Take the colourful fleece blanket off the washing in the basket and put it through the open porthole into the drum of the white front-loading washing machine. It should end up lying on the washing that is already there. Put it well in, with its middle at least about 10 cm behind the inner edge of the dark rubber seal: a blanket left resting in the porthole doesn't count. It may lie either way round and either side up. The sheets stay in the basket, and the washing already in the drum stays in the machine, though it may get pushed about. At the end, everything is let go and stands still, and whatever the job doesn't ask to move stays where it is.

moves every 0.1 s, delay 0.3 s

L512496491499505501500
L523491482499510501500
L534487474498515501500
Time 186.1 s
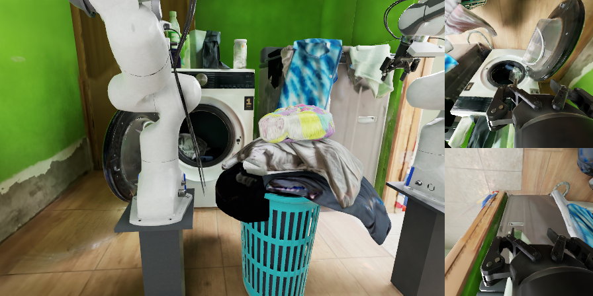C515 R690504538497589545400501492087e684458389 L431501518498588548400502492087e457458370

L531486477499513501500
L535485474500514500494
L538485472499516500494
L542485469499518500500
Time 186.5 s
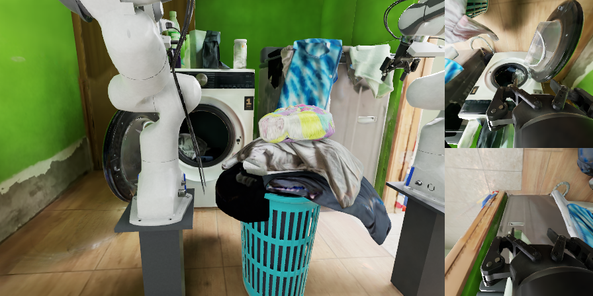C515 R690504538497589545400501492087e684458389 L436499514500589546400499501087e455462367

L533487476499514500500
L534486475499515499500
L537486472498517499500
L541486469498519499500
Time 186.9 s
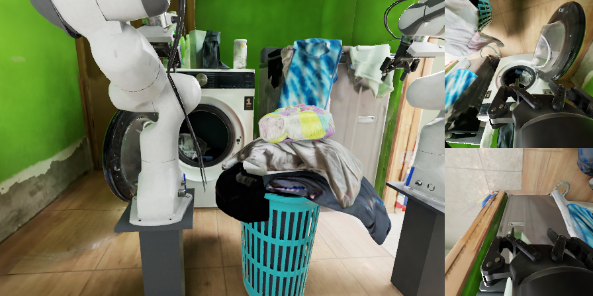C515 R690504538497589545400501492087e684458389 L445496507505589545401498515081e450469362

L544485467498520500494
L545486466498520500494
L544487466498520499500
L544488465498520499500
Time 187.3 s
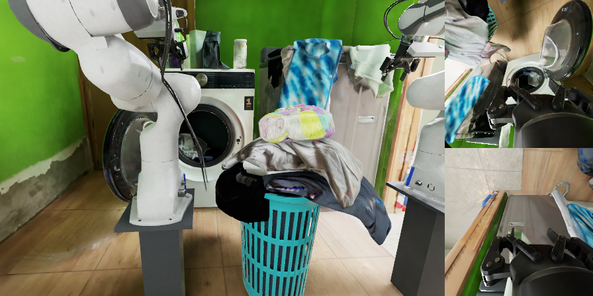C515 R690504538497589545400501492087e684458389 L455494500512590542405498530079e445475359

L544489465498521499500
L542490466498520499500
L542492466498520499494
L542493465498521499494
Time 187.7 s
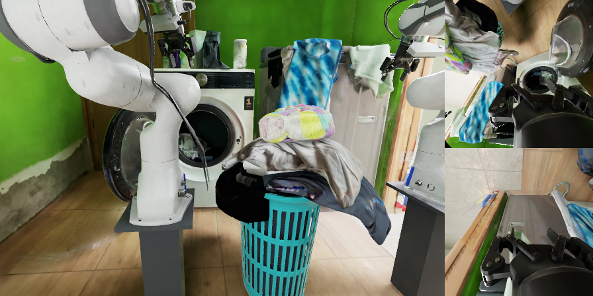C515 R690504538497589545400501492087e684458389 L467492491519591537412499547075e437479358

L540494466498520499500
L540495465498520499500
L541496464498521498500
L538496466498520498500
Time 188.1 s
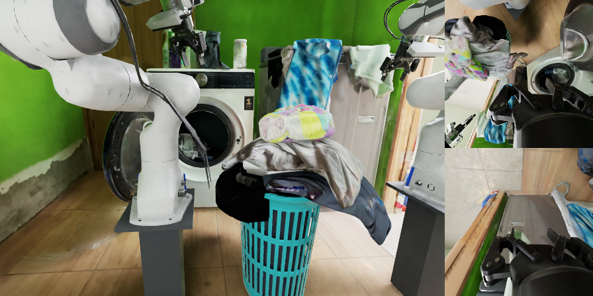C515 R690504538497589545400501492087e684458389 L478491483526591531422500563069e430482359

L538498466498520498494
L539500465498521498494
L536501467498520499500
L537504467498520499500
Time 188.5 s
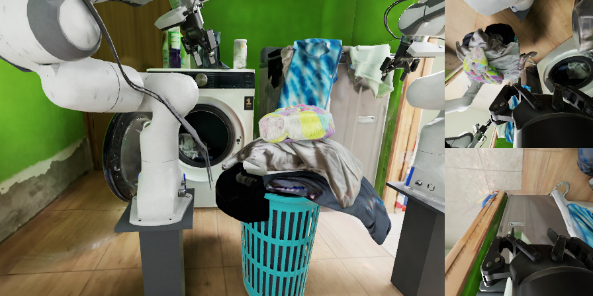C515 R690504538497589545400501492087e684458389 L489491475533591525435503576067e423484361

L539506466498521498500
L536508469498519498500
L537510470498520498500
L539512471498521498500
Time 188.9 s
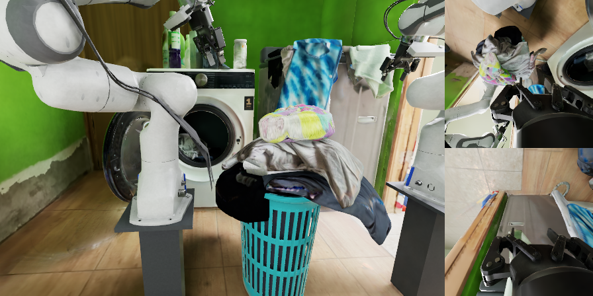C515 R690504538497589545400501492087e684458389 L499491466538591517451504587062e416484364

L537511475499519498500
L539513475499520497500
L540515474499521497500
L536514476499519497500
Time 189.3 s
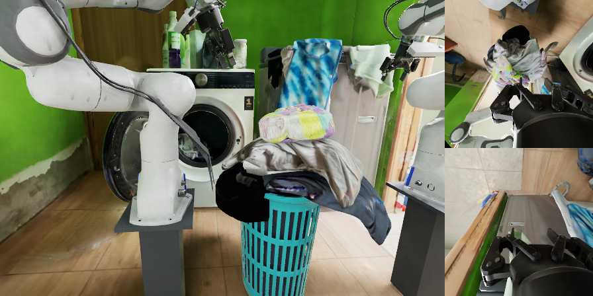C515 R690504538497589545400501492087e684458389 L509494457542590508468506595062e410483368

L537517475500520497500
L538519474500520496500
L536518476500519496500
L536521476500519497500
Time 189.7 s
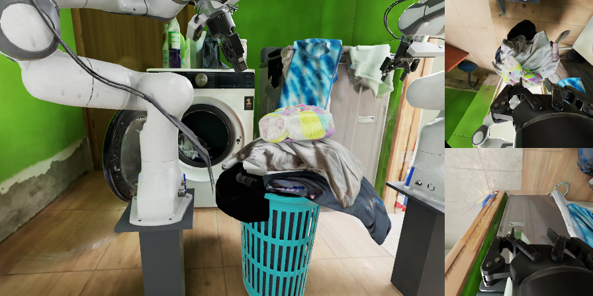C515 R690504538497589545400501492087e684458389 L518498451545589500487506599062e405479374

L536523475500520497500e496474523
L534522477500519497500e499474520
L534524477501519497500
L534525478501519496500
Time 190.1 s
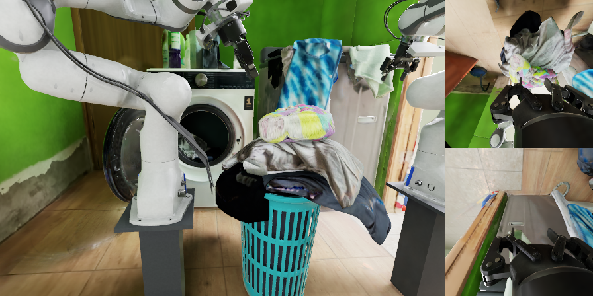C515 R690504538497589545400501492087e684458389 L528504444548588492506505600062e402475379

L532525478501518496500
L524519483500513498500
L520517485500511498500
L518514487501510498500
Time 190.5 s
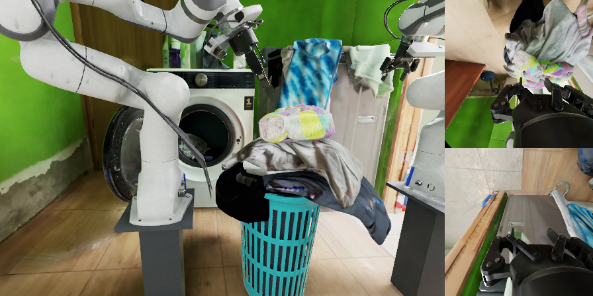C515 R690504538497589545400501492087e684458389 L536511438549586485524503597062e402468384

L518513487501509498500
L516513488501508498500e509484508
L514511489500507498500e509486506
L512510491500506498500
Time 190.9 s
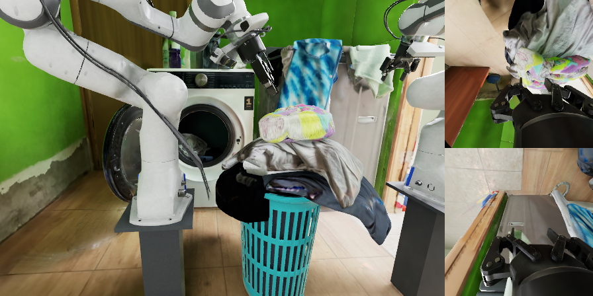C515 R690504538497589545400501492087e684458389 L540515435548586482533502594062e403463389

L511509493500506498500
L511508493501505498500
L511508492501505498500
L510507492500504499500
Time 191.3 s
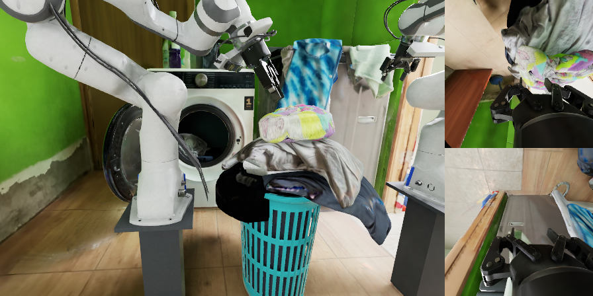C515 R690504538497589545400501492087e684458389 L543518433548585479539501592062e405459391

L508505493500503499500
L506503495e505496500
L505501495e504498499
L505500496
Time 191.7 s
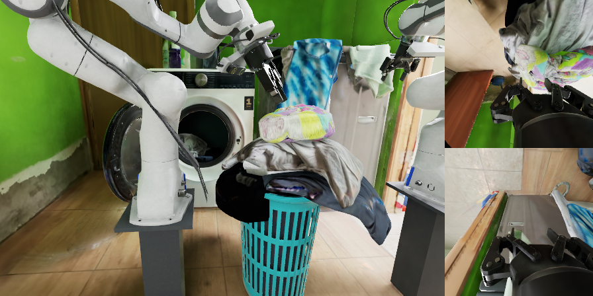C515 R690504538497589545400501492087e684458389 L545520432547586479542500591062e406458392

L504500497
L504500498
L503500499
hold
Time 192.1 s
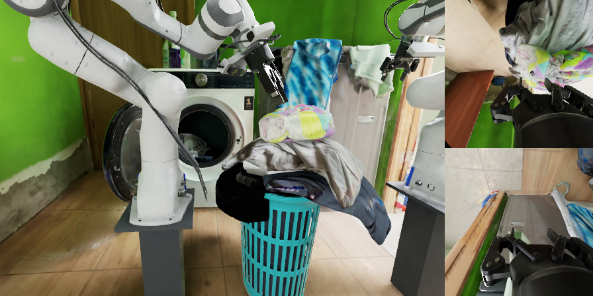C515 R690504538497589545400501492087e684458389 L545520431547585478543500590062e407457392

hold
hold
hold
hold
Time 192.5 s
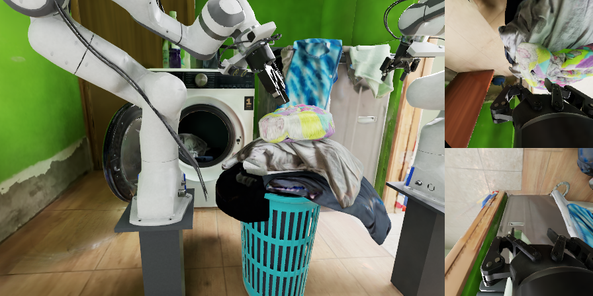C515 R690504538497589545400501492087e684458389 L546520430548585478543499590062e407457392

L505513498
L510527496
L508527496
L507533496
L507534495
L505529494
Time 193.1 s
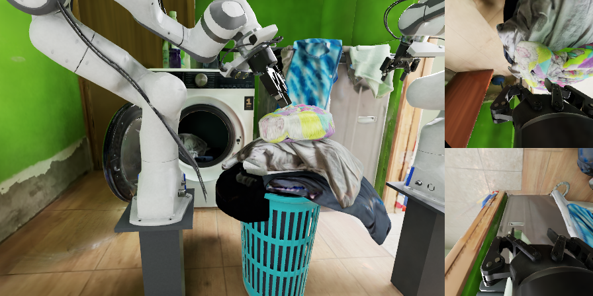C515 R690504538497589545400501492087e684458389 L548524430549585478542499591062e409455393

L503523494e509490507
L500514495500501500460e504495504
L499507496501501500460
L498503499501501500460
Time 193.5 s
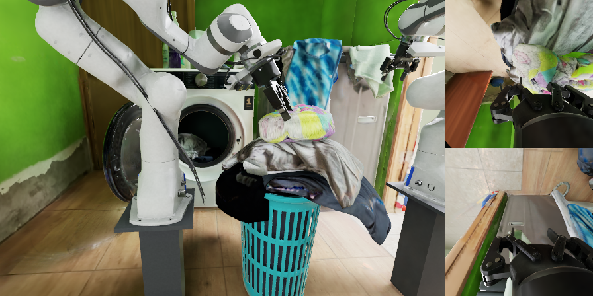C515 R690504538497589545400501492087e684458389 L551533429548585478542500591062e413450394

L498502499501500500460
L497502500500500500460
L496503500500500500461
L496503500500500500462
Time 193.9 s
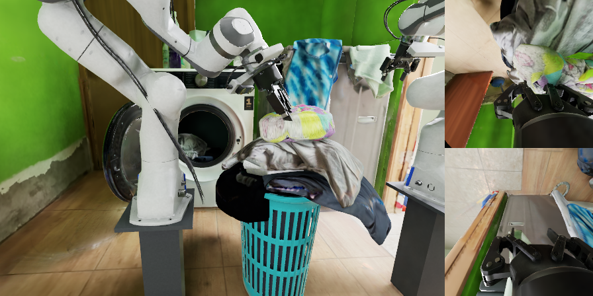C515 R690504538497589545400501492087e684458389 L551533429548585478543499590039e415449395

L496503500500500500462
L496503500
L496503500
L497503500
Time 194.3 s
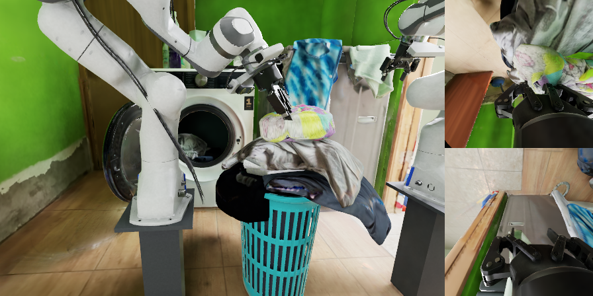C515 R690504538497589545400501492087e684458389 L551534429548585478543499590037e415449395

L497503500
L497487500
L497471500
L498455500
L500441500
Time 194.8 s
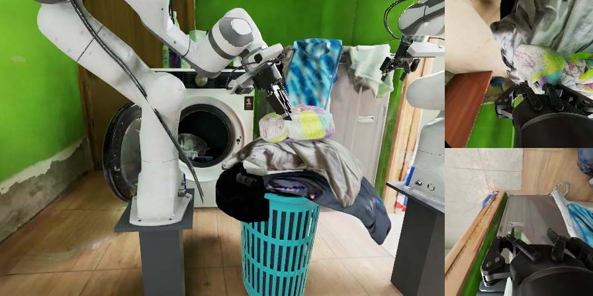C515 R690504538497589545400501492087e684458389 L551534428549585478543499590037e414450395

L504429500
L507422501
L507436503
L507452505502498499490
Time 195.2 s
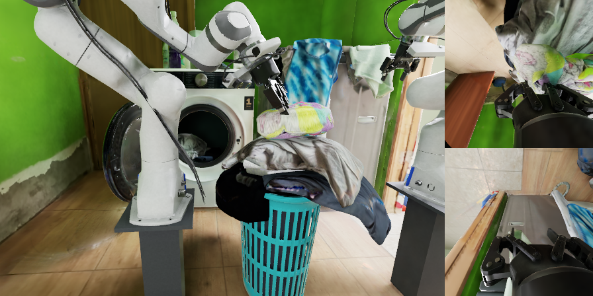C515 R690504538497589545400501492087e684458389 L549527428546585476544501590036e411452394

L505467505
L505475505
L505476505
L505476505
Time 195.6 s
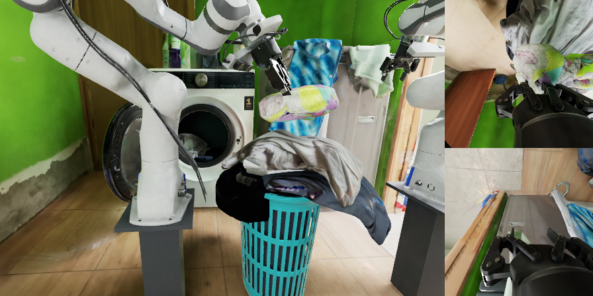C515 R690504538497589545400501492087e684458389 L549516427547585476545500590035e409455392

L505477504
L505482502
L503490500
L501497499
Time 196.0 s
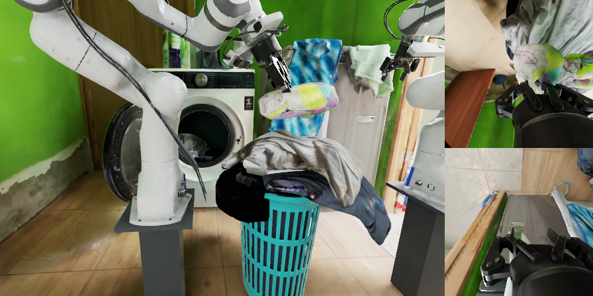C515 R690504538497589545400501492087e684458389 L550513428547585477543500590035e410455391

hold
L499503500
L499503500
L499503500
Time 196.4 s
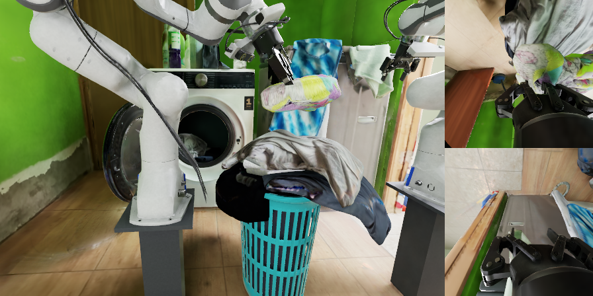C515 R690504538497589545400501492087e684458389 L551510428548585478543499590035e411455390

L499503500
L499502500
L500502500
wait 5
L492500512502499501490
L484499525503497502490
L476499536504496502490
L477498532503496502490
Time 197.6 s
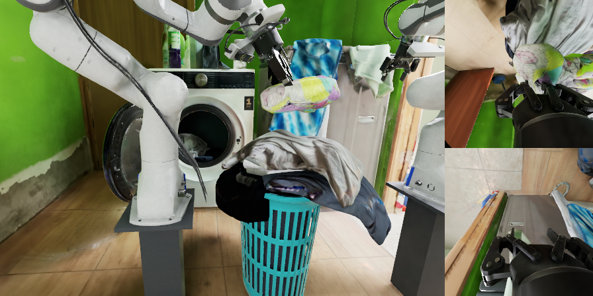C515 R690504538497589545400501492087e684458389 L550511429547585478543499590035e411455390

L475498533503496502490
L473498534503496502490
L470498538504496503490
L475498531504497502490
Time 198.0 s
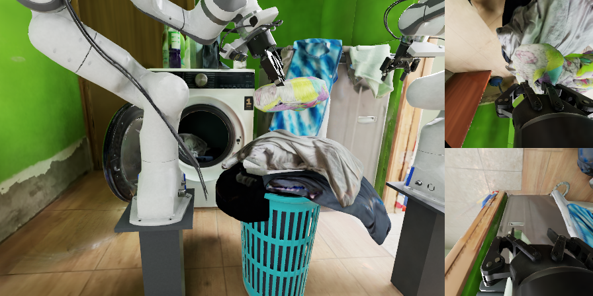C515 R690504538497589545400501492087e684458389 L545511438546587483539498592035e410456389

L474498532504498502490
L472499532504498503490
L469499537504497503490
L474499530503497503490
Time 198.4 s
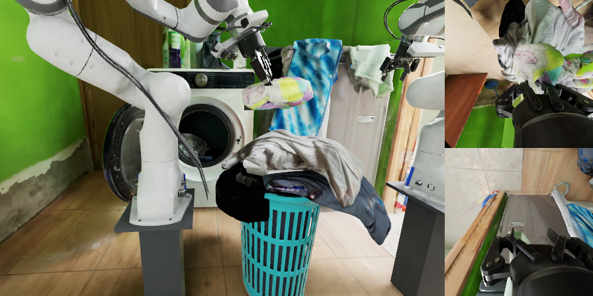C515 R690504538497589545400501492087e684458389 L538510449544589488534495594035e411458386

L474500530503497503490
L473500531504497503490
L469500535504497504490
L474500529503498503490
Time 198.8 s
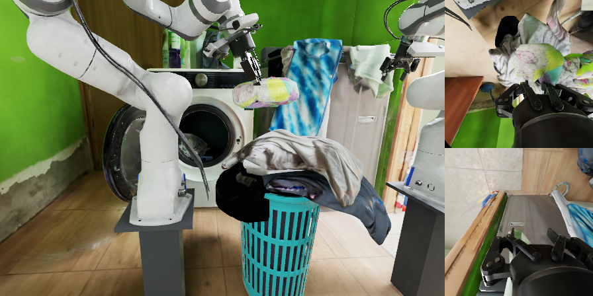C515 R690504538497589545400501492087e684458389 L530510459541591493530493595035e413459383

L473501529503498503490e516501488
L473501530504498503490e518499489
L469502535504497504490
L474501529503498504490
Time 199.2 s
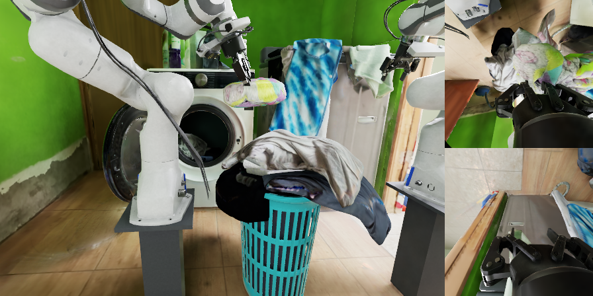C515 R690504538497589545400501492087e684458389 L523511469539592498526491596035e416459381

L474502529503498504490
L474503531503498504490
L471504535503497505490
L477504530502498504490
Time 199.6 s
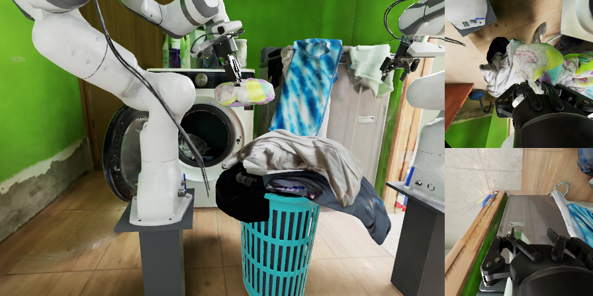C515 R690504538497589545400501492087e684458389 L515511478536593504522487597034e420459378

L477504533503497504490
L477505537503497504490
L474505541504496504490
L479504535503498503490
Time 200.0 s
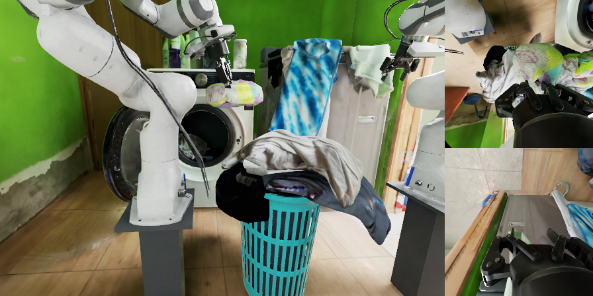C515 R690504538497589545400501492087e684458389 L506513486531595508519486597034e424457378

L479506536503498504490
L478507538503497504490
L475508542504497505490
L480507535503498504490
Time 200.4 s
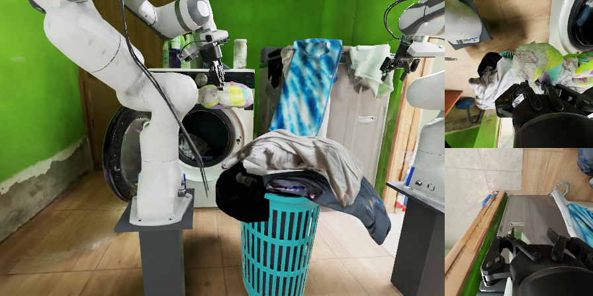C515 R690504538497589545400501492087e684458389 L499516496528595512514484598034e429454379

L480509536502498504490
L480512537502497504490
L478514542503496505490
L482512536502498504490
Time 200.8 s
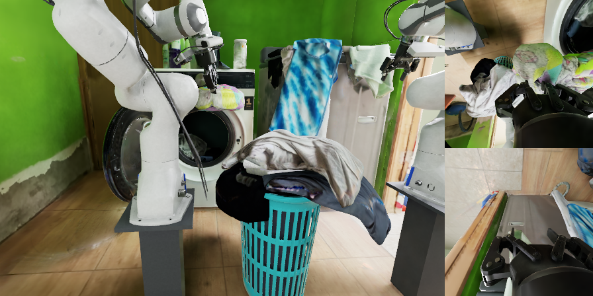C515 R690504538497589545400501492087e684458389 L492519505523596516510481598034e433450382

L483517536502498504490
L485520537501498504490
L484525540502497504490
L487521533501498504490
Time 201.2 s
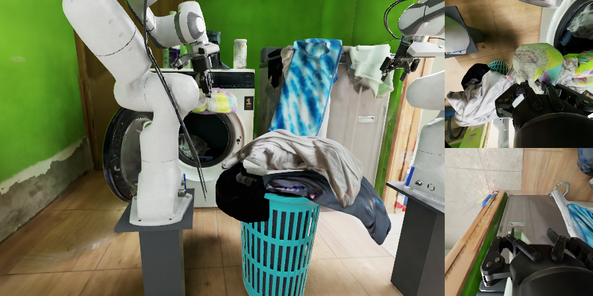C515 R690504538497589545400501492087e684458389 L486524514519596520506479598034e438444388

L490526532501498503490
L492529533501498503490
L492534535501498503490
L493528528500499503490
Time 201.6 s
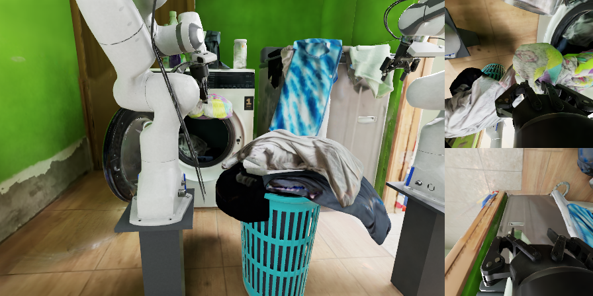C515 R690504538497589545400501492087e684458389 L482531523516596522502478597034e442439397

L496532527500499502490
L498534528500499502490
L500538531501498502490
L502543531
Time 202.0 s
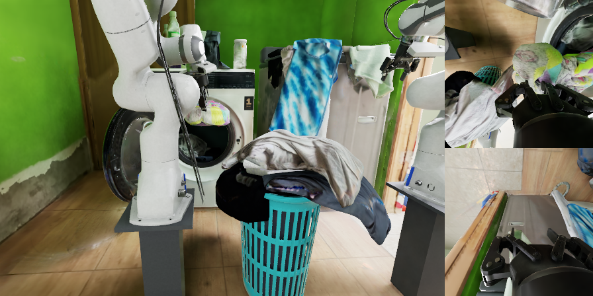C515 R690504538497589545400501492087e684458389 L481540530513596523499477597034e446434408

L504546530500497501490
L506545529
L508546528500497499490
L511546528500496498490
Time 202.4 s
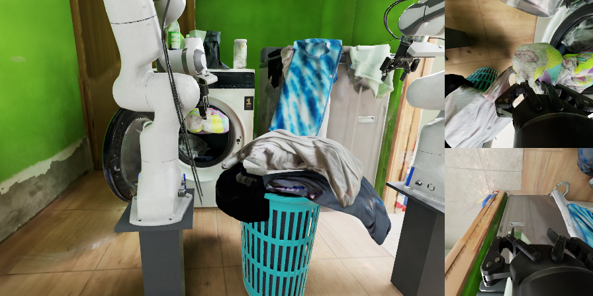C515 R690504538497589545400501492087e684458389 L480551537512596524498476597034e450431422

L512544526500496497490
L513544528501496497490
L512544530502497497490
L509540529502497498490
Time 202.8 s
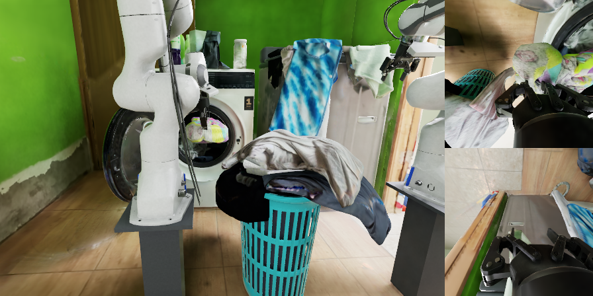C515 R690504538497589545400501492087e684458389 L481564543511596525493476597034e454431439

L504538534504496498490
L501535539505495498490
L500529537506495498490
L495523541507494498490
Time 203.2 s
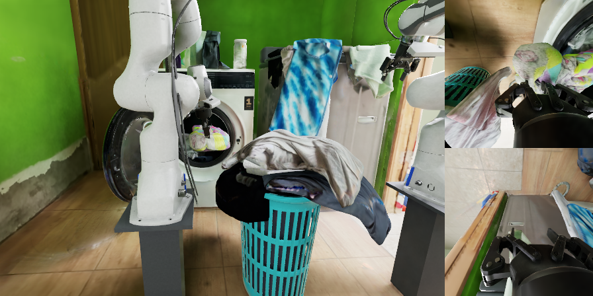C515 R690504538497589545400501492087e684458389 L483575550512595527488474596034e459434455

L490518545508492498490
L488513542508493498490
L488509545509493497490
L489506547509492496490
